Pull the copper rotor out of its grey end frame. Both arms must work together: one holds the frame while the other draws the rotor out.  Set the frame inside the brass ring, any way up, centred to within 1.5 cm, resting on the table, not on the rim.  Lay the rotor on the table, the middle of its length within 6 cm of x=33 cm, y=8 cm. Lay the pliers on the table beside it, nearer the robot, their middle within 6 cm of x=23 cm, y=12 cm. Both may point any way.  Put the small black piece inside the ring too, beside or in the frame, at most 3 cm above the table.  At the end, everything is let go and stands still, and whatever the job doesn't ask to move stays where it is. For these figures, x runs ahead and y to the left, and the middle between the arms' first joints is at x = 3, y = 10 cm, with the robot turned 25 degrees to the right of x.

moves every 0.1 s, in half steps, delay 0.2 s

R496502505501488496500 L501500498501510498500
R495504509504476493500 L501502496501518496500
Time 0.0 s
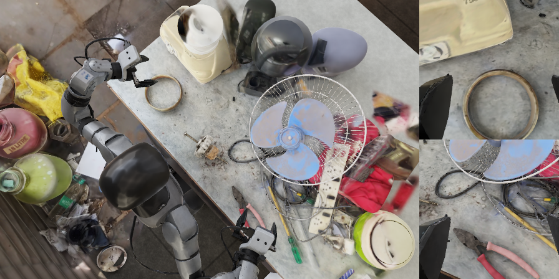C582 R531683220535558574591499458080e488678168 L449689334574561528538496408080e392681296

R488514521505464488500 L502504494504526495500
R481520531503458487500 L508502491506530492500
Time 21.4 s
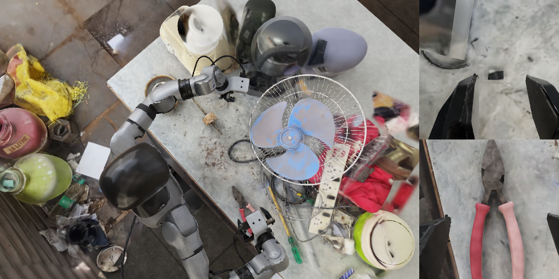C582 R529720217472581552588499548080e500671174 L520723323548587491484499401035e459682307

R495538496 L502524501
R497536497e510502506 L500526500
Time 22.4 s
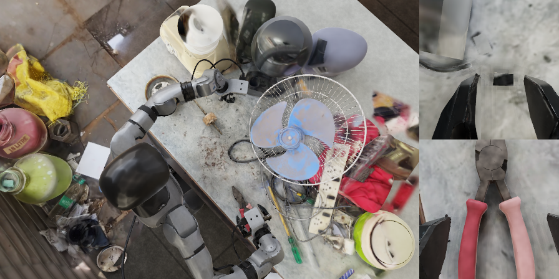C582 R528730217472581551588500548080e503674175 L520731324548587492484499401034e459686306

R495510496 L503506497
R495506496 L503504497
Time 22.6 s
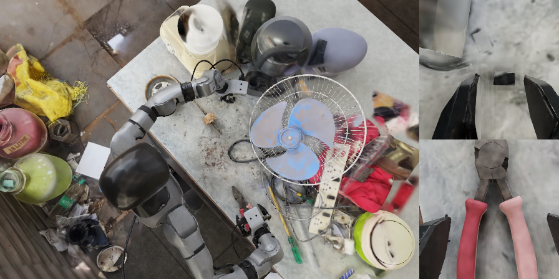C582 R528731217472581551588500548080e503674175 L520731324548588492484499401034e459686306

R494506498 L501504496
R496504499 L501504496
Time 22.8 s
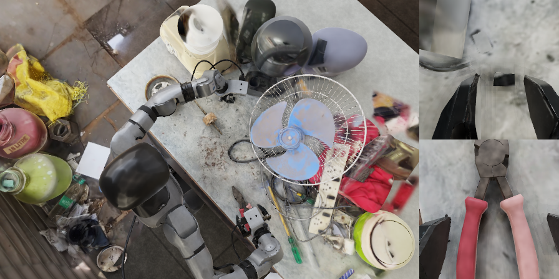C582 R528731217472581551588500547080e503674175 L520732324548587492484499401034e459686306

R496506499 L501504496
R497504497
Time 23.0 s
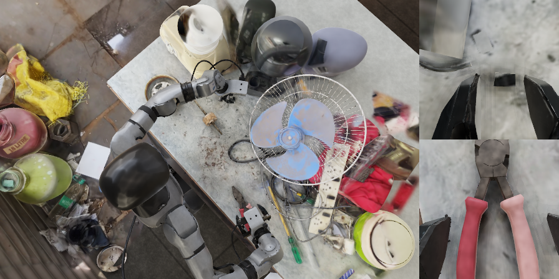C582 R528731217472581551588500548080e503674175 L520732324548587492484499401034e459686306

hold
hold
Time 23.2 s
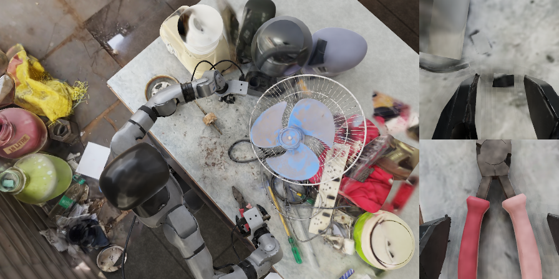C582 R528732217472581551588501548080e503675175 L520732323548587492484499401034e459686306

hold
R499500502500500500462 L501500498498502499473
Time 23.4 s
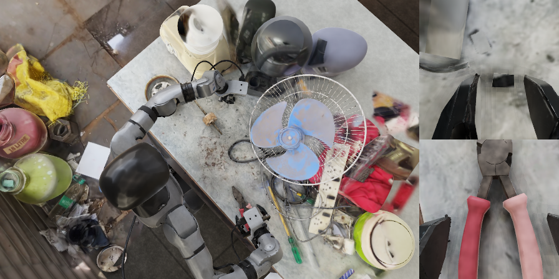C582 R528732217472581551588501548080e503675175 L520732323548587492484499401034e459686306

R499500502500500500462 L500500500499500502473
R500500500500500500476 L500500500499500502486
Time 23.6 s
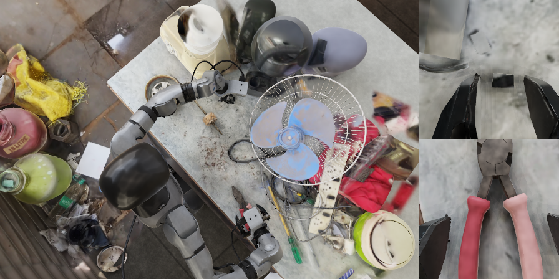C582 R528732217472581551588501548066e503675175 L520732323548587492484499401022e459686306

R500500500500500500487 L499500502499500502492
R500500500500500500487 L499500502500500500492
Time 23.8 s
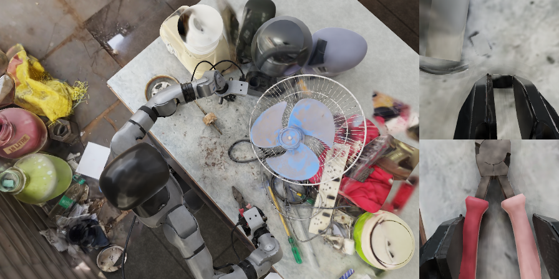C582 R528732217472581551588500548055e503675175 L520732323548587491484499401016e459686306

R500500500500500500487 L499500502500500500492
R500484500 L499484502
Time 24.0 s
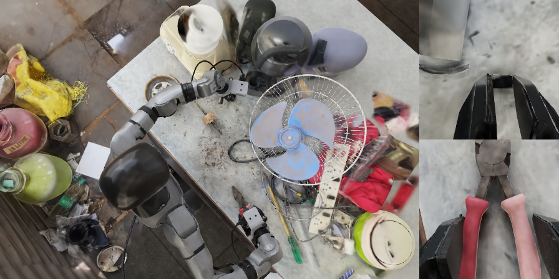C582 R528732217472581551588500548055e503675175 L520732324548587491484499401016e459686306

R500468500 L499468502
R500436503 L500436500
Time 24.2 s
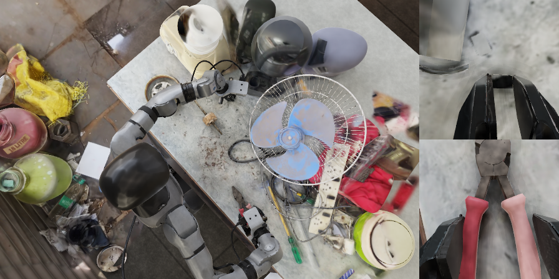C582 R528732216472582550588501547055e503674175 L520732324548587491484499401016e459686306

R508406515507500495490 L503416497
R511424518508498494490 L500440497
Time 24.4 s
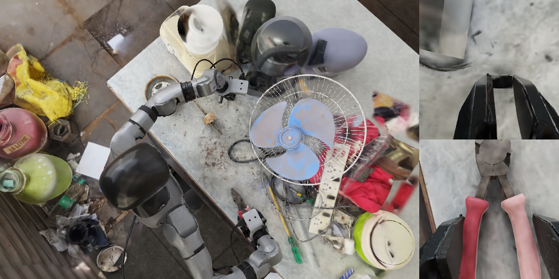C582 R527729215471582549588504546055e502671175 L520727324548588492484500401016e459683306

R515452523509498492490 L498476496
R511480515507498495490 L497498497
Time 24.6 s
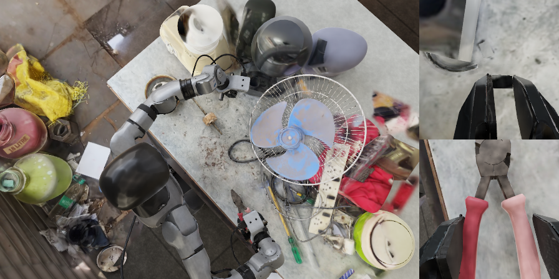C582 R527722215471582549588504546055e501668174 L520720324548587492484500401016e460681307

R505488510
R504490508
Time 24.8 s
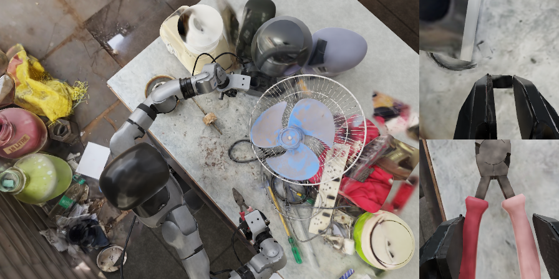C582 R527721216472582550588502547055e500668174 L520720324548588492484500401016e460680307

R505492507
R503494505
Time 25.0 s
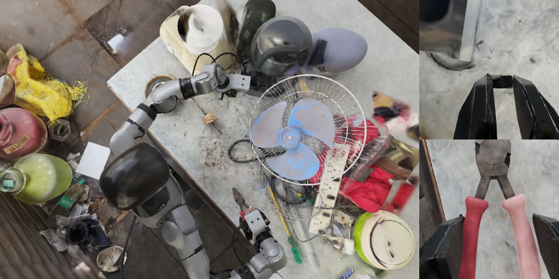C582 R528720216472582550588502547055e500668174 L520720324548588492484500401016e460680307

R502496504
hold
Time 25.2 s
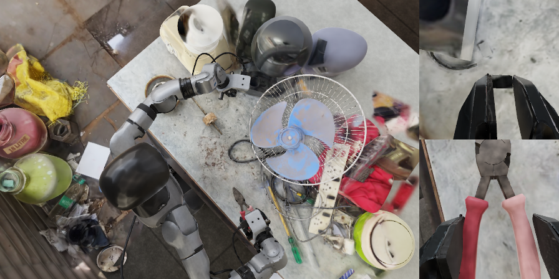C582 R528720216472582551588501547055e501668174 L520720324548588492484500401016e459680307

hold
hold
